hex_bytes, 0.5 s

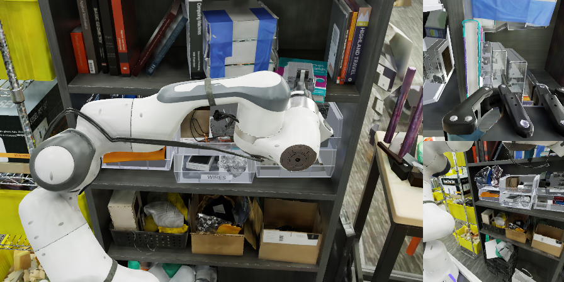R 237 439 941, 21 -4 98, -1 -100 -4, 30. Camera 1285, 0 56 83, 100 0 0

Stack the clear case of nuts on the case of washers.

8037FC8037F67FE7FB8C8
